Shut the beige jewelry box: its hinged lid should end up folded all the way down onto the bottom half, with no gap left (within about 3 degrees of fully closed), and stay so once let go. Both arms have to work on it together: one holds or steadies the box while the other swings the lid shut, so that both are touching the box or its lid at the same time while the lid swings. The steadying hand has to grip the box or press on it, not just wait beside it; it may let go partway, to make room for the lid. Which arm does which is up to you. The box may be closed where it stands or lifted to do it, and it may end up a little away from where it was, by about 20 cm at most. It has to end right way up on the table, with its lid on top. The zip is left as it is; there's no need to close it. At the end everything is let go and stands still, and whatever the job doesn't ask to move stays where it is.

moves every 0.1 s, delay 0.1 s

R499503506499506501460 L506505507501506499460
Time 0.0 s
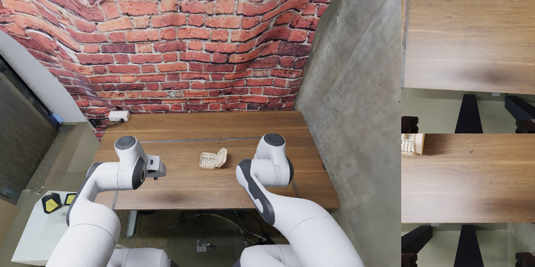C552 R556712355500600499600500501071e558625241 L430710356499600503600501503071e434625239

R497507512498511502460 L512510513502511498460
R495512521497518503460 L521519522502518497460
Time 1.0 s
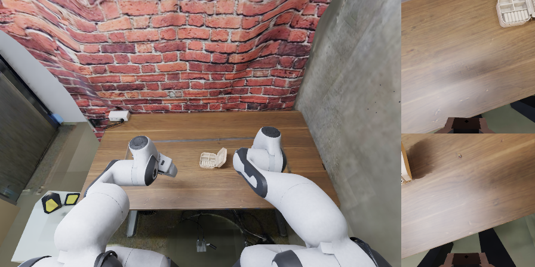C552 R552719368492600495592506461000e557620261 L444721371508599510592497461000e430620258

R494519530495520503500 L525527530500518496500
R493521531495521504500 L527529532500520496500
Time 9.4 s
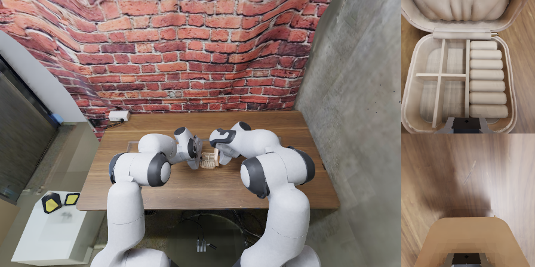C552 R515758418460592504486498401000e551639326 L491777420537593494485499401000e439655339

R470500502499500503500 L500511500
R474505504 L500511500
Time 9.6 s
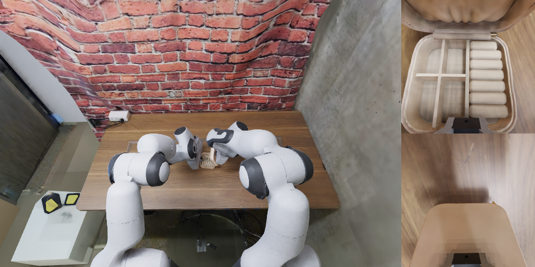C552 R511758418459591504486498401000e550639326 L491777420537593493485499401000e439655339

R479508505 L500501500
R482509505 L500491500
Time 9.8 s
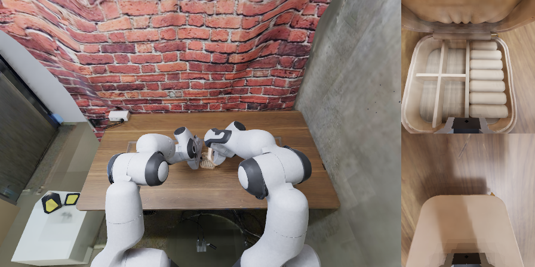C552 R508758418459591503486497401000e549640327 L491777420537593493485499401000e438655339

R485510505 L493484502
R486509505 L486476503
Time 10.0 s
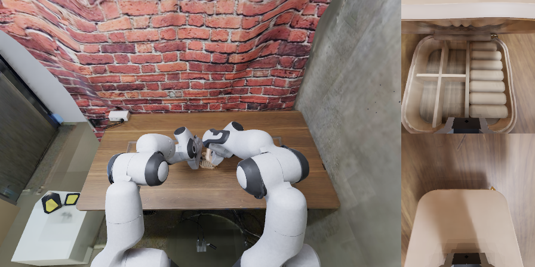C552 R507759418459591503486497401000e548641328 L491777420537593494485499401000e438655339

R485511505 L475474504501500500540
R483513506 L468472502500500500540
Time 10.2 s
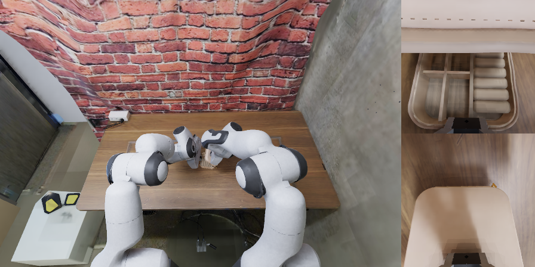C552 R505761419459591503486497401000e547642329 L487774422538593495487500401018e436654339

R482516506 L464475500500501500540
R482517506 L465479498500502500540e478484489
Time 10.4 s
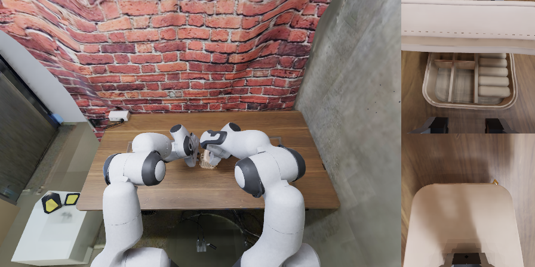C552 R503763419459591503486497401000e546643330 L482772424538593495488500401051e434653338

R485515505 L474484495501503500533e481486490
R487514505 L479487492500503500520
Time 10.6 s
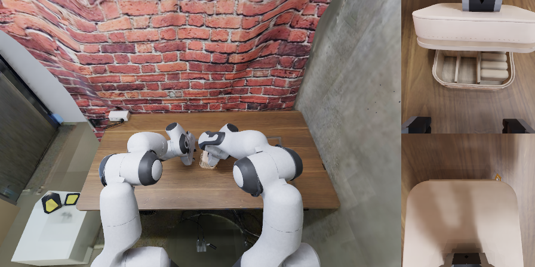C552 R501764419459591503486497401000e546644331 L478771425538593496488500401075e432653338

R489513505 L483489491500503500500
R490511505 L486490490500504500500
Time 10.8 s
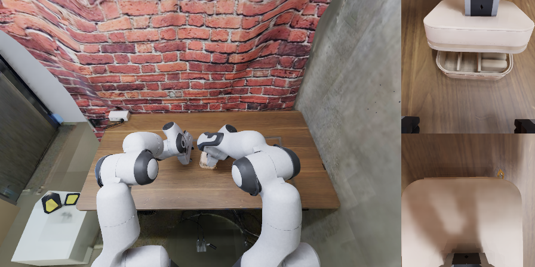C552 R500766419459591503486497401000e545645332 L475771425538592496489500401076e429653337

R491511505 L488490490500504500500
R491511504 L490490490500504500500
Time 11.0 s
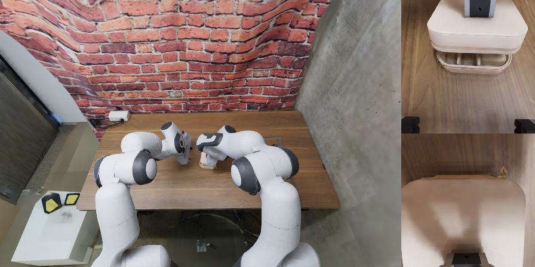C552 R499768420459591503486497401000e545647333 L473771425538592495488500401076e428653337

R491510504 L491490490500503500500
R493510503 L494490490501503500500e491490492
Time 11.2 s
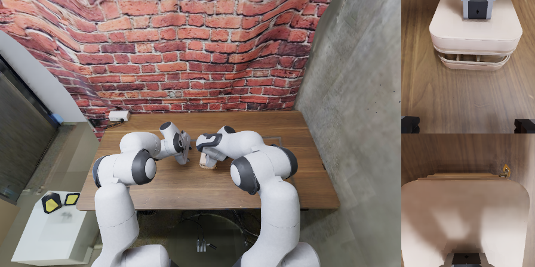C552 R499769420459591503486497401000e544647334 L472771425538592495488500401076e428653337

R494511503 L496489490501503501500e491490492
R495509503 L498490490501503500500
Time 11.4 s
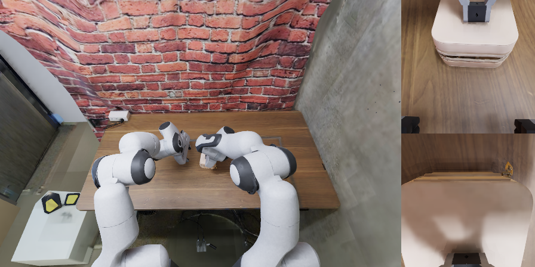C552 R498771420459591503486497401000e544648335 L471770425538592495487500401076e426652337

R495506503 L499491490
R496504503 L500493490
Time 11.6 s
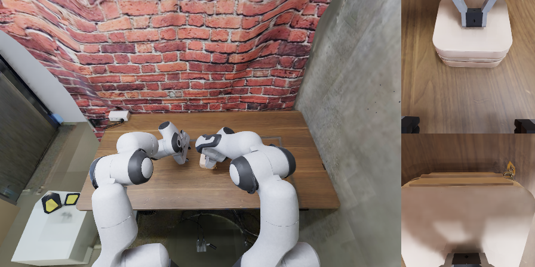C552 R498771420459591503485497401000e544649335 L471770425538592495486501401076e425652337

R496503503 L500494490
R496503503 L501494491
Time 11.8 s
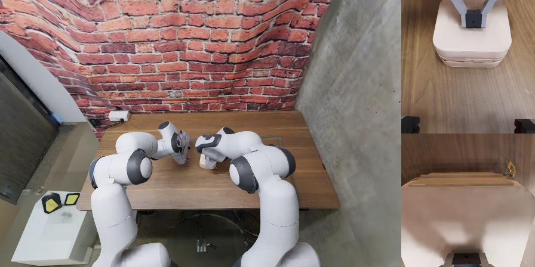C552 R498771420459591503485497401000e544649335 L471770425539592495486500401076e425652337

R496503503 L500494491
R496503503 L499494492
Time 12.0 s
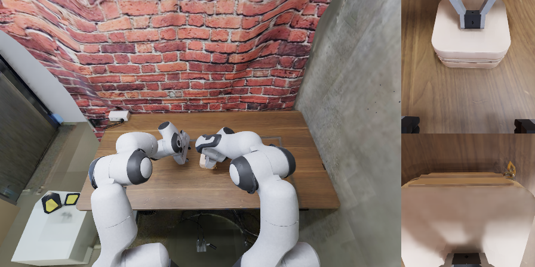C552 R498771420459591503485497401000e544649335 L471770425539592495486500401076e425652337

R496503503 L499494493
R496503503 L498493493
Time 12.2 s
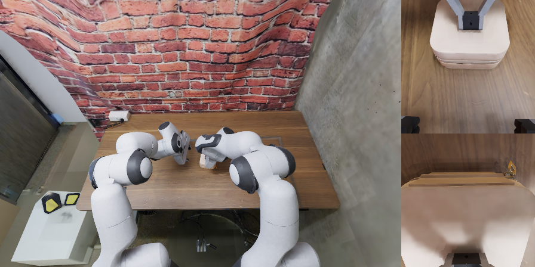C552 R498771420459591503485497401000e544649335 L471770425539592495486500401076e425652337

R497503502 L498493494
R498502501 L498493494
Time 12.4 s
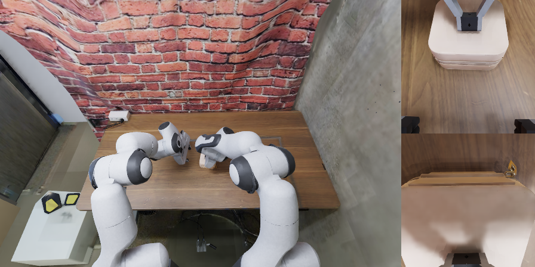C552 R497771421458591503485497401000e544649335 L471770425539592495486500401076e425652337

R498502500 L498493494
R499502499 L499493494
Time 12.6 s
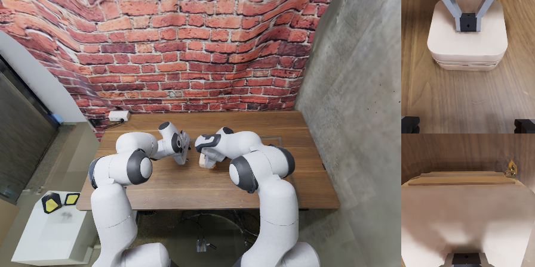C552 R497771421458591504485497401000e544649336 L471770425539592495486500401076e425652337

R499502499 L499493493
R499502499 L499494494
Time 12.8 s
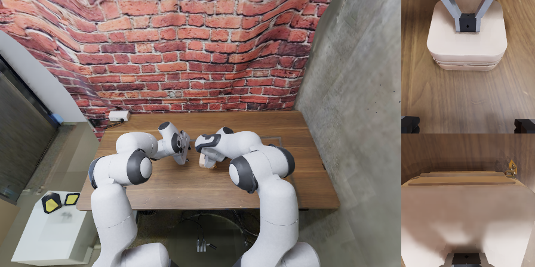C552 R497771421458591504485497401000e544650336 L471769424539592495486500401076e425652337

R499502499 L499494494
R499502499 L498495495
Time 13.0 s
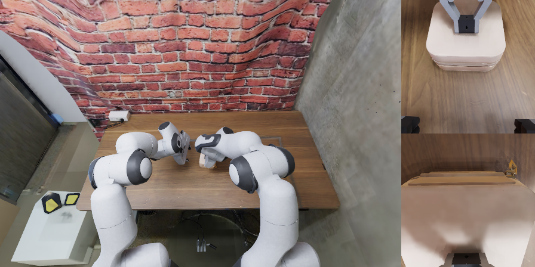C552 R497771421458591504485497401000e544650336 L471769424538592495486500401076e425652336

R499502499 L498496495
R499502499 L498496496
R499502499 L499496496
R499502499 L499495496
R499502499 L499495496
R499502499 L499496496
R499502499 L499496496
R499502499 L499496496
R499502499 L499496496
R499492499 L499496496
R499482499 L499496496
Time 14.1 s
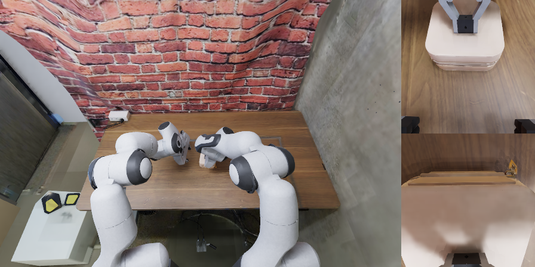C552 R497771421458591504485497401000e544650336 L471769424538592495486500401076e425651336

R501471498500499500540 L499496497
R504460497500500500540 L499497498
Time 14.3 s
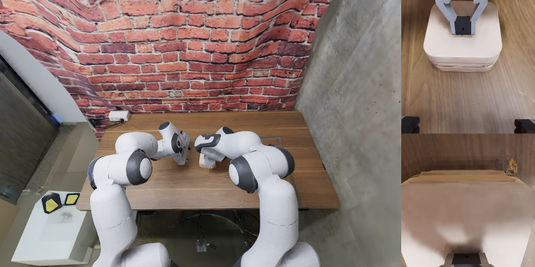C552 R496770422458591504486498401019e543649335 L471768423538592495485500401076e425650335

R509453495499500500540
R514448493498500500540
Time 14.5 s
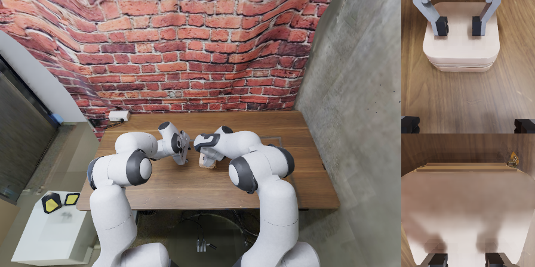C552 R495767422457590505486499401045e544648334 L471768423538592495485500401076e425650335

R517451491498500499533
R519456489498500499521
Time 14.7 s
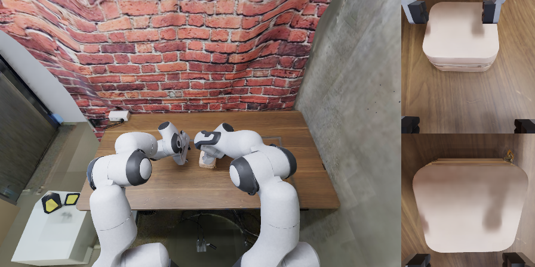C552 R496761423456590505486499401075e544646332 L471768423538593495486500401076e425650335

R519466486
R519473484498500498500
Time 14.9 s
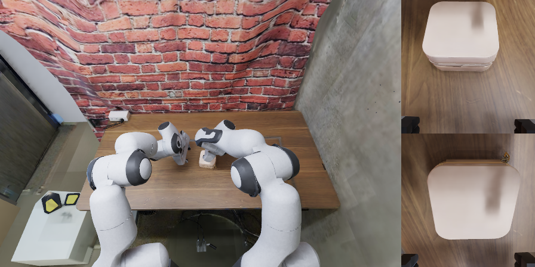C552 R496757424456590505486499401077e545644330 L471768423538593495486500401076e425650335

R517480484497500498500
R515484485497500498500
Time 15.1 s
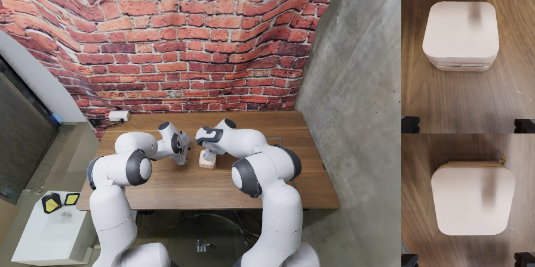C552 R497756423456590505486499401077e545643329 L471768423538593495486500401076e425650335

R514485486497500498500
R514486487498500498500
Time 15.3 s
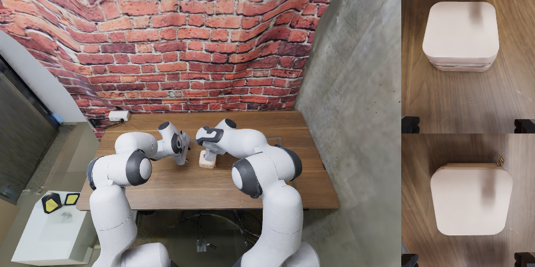C552 R497756423456590505486499401077e545642329 L471768423538593495485501401076e425650335

R514486487498501498500
R514485487498501498500
R514485488498501498500
R513485488
R513485488
R513485488
R513485488
R513485488
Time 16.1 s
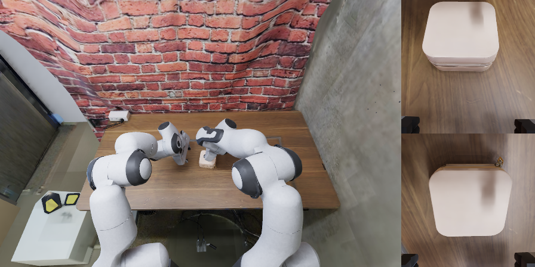C552 R498756422457590504486498401077e545642329 L471768423538593495485501401076e425650335

R512485489
R510486492
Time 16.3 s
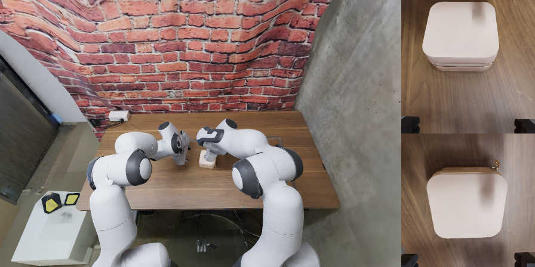C552 R500754421457590504485497401077e546640327 L471768423538592495485501401076e425650335

R506489495
R502494498
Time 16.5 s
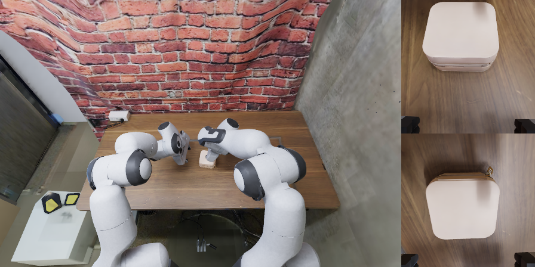C552 R501752420458591504485497401077e546639326 L471768423538592495485501401076e425650335

hold
R497504502
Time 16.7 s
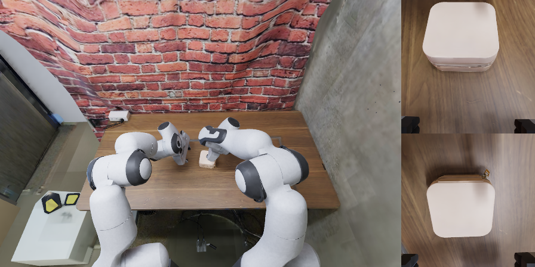C552 R502751419458591504485497401077e547638324 L471768423538592495485501401076e425650335

R497505504
R497505504
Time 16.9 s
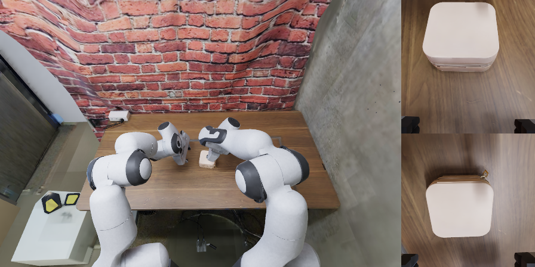C552 R502751419458591503485497401077e547638324 L471768423538592495485501401076e425650335

R497504505
R497504505
R497504505
R497504505
R497504505
R497504505
R497504505
R497504505
R497504505
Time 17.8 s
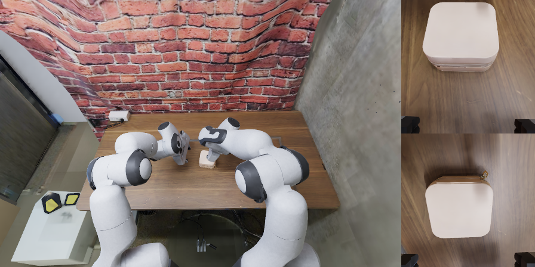C552 R502751419458591503486497401077e547638324 L471768423538592495485501401076e425650335

R497503505
R497502504
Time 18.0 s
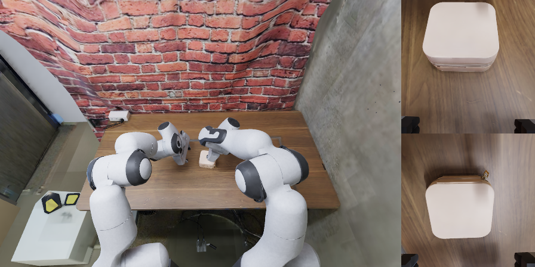C552 R501752420458591503485497401077e547638325 L471768423538592495485501401076e425650335

R497501502
hold
